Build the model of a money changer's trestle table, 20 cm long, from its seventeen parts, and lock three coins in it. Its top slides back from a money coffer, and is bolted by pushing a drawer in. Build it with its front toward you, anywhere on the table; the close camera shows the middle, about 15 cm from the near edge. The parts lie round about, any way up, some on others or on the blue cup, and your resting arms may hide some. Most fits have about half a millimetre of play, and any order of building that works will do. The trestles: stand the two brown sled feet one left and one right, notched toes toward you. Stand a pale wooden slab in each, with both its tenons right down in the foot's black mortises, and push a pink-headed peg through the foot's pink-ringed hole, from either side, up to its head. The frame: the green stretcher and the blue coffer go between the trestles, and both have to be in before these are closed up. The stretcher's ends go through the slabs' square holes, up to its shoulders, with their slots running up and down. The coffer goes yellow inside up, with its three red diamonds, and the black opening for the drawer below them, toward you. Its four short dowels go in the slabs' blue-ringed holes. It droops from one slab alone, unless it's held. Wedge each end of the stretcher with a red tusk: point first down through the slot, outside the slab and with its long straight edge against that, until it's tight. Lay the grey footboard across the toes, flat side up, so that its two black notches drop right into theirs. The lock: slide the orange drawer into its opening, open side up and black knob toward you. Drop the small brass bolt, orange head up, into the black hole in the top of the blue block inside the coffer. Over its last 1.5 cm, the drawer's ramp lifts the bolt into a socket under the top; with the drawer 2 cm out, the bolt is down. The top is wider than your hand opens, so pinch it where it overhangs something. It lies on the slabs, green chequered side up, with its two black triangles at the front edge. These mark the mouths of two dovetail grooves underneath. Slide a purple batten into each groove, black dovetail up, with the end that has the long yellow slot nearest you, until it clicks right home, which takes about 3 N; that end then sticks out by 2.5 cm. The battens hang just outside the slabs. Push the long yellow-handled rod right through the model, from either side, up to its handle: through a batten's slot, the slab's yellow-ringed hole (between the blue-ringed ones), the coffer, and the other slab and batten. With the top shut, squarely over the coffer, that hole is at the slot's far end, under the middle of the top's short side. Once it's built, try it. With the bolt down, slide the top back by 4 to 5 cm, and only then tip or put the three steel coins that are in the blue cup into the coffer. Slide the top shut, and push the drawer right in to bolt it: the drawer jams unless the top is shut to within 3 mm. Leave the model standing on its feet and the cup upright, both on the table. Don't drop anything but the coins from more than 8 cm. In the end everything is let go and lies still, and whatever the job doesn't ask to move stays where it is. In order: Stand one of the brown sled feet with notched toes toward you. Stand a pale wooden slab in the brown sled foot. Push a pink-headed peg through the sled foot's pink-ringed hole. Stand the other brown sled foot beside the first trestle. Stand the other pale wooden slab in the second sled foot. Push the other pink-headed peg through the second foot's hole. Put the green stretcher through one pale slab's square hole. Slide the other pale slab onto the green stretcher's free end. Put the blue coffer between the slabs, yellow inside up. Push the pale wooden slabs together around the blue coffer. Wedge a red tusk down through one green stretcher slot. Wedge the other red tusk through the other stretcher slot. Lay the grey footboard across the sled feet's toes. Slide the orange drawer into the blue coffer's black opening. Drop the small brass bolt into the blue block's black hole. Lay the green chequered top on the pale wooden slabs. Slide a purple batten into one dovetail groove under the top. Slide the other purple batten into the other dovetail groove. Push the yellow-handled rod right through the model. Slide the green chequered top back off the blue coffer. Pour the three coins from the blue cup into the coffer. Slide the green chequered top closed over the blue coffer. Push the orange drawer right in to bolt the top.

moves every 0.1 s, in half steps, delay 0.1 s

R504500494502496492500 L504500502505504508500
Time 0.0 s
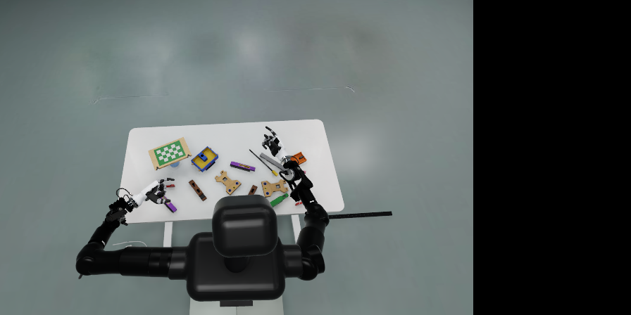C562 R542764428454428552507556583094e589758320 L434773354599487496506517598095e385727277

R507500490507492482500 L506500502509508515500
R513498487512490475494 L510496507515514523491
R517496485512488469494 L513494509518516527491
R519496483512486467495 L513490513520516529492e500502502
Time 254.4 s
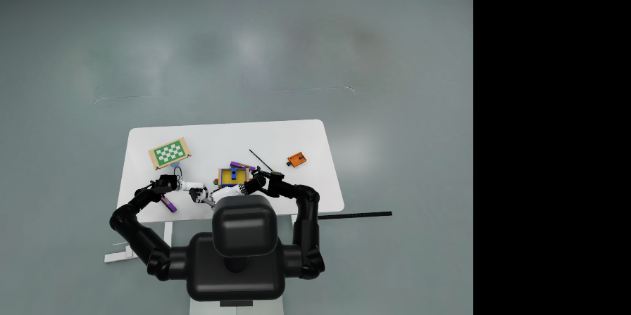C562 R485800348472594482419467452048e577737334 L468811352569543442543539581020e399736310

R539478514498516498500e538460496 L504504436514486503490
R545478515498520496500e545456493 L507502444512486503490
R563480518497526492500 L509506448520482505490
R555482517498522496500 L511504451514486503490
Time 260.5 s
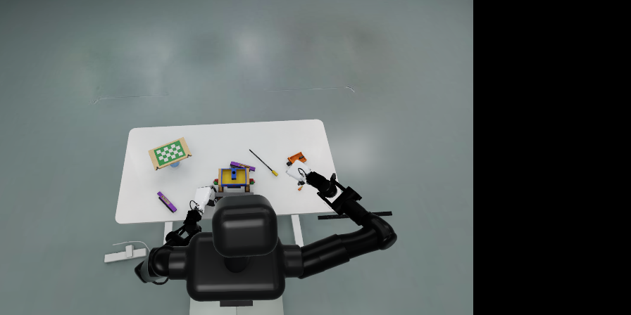C562 R576783372487599489442501581048e621709294 L481820366571563530485472595020e419776272

L498500502502498500490
hold
hold
hold
hold
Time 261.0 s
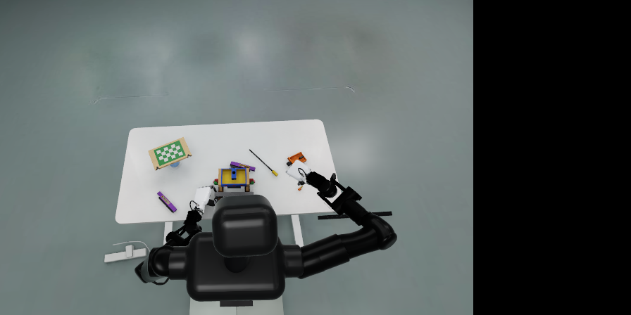C562 R576783372487599489442501581048e621709294 L481820366571563531484471594020e420776272

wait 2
L498502500
L498504500
L500504500
L502504500
L504502500
L504502500
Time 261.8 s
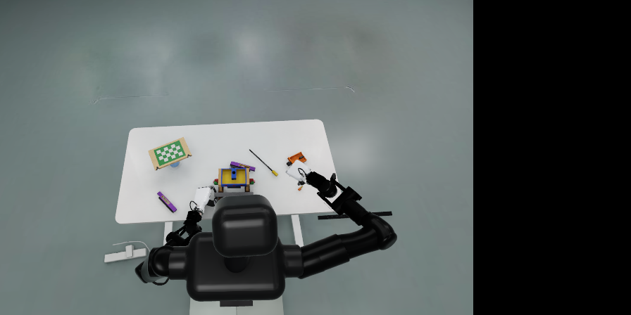C562 R576783372487599489442501581049e621709294 L481821366571563531484471594020e420776272

L502502502
L500502502e493496510
L500502502e491496509
L496502504
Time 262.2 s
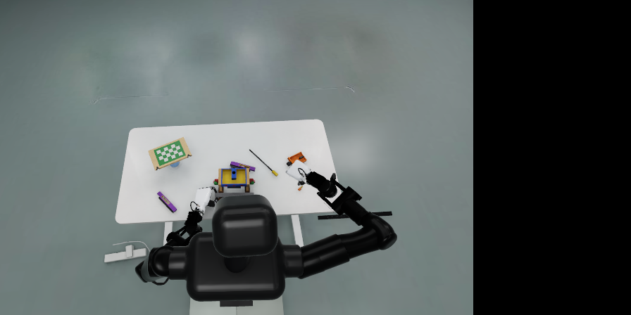C562 R576783372487599489442501581049e621709294 L481821366571563531484471594020e420776273

L496502502
hold
L498502502
L500504502
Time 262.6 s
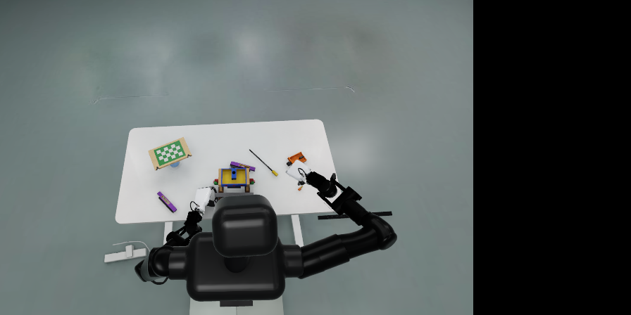C562 R576783372487599489442501581049e621709294 L481822366571563531484471594020e419776273

L500504502
L500502500
L500502500498500500490
L500502498494500500490
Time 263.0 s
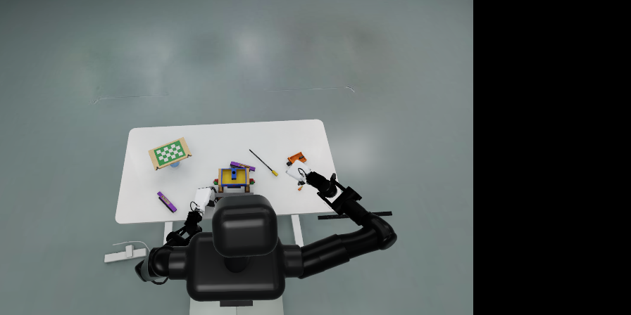C562 R576783372487599489442501581049e621709294 L481822366571563531484471594020e419776274

L500502496490500499490
L498502496490500501490
L498500500490500501490
L498500502488500499490
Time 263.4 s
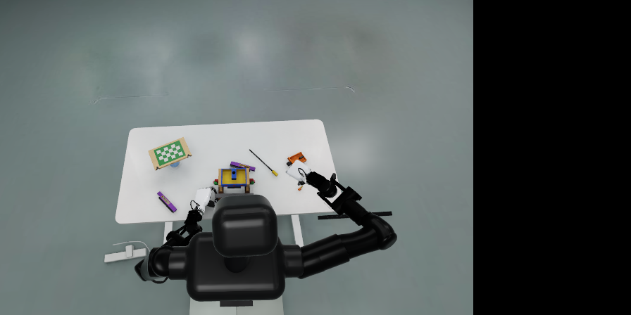C562 R576783372487599489442501581049e621709294 L481823365571565527484478596020e419776274

L498500502488502499490
L498500502488502501490
L498500502488500501490
L498500502488500501490e516508499
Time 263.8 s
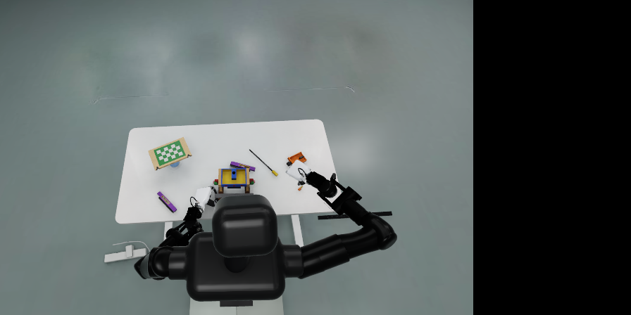C562 R576783372487599489442501581049e621709294 L481823365571567521484487598020e419776276

L498500504488500501490e518510497
L504502500488500499490
L504502500488500499490
L502502500494500500490
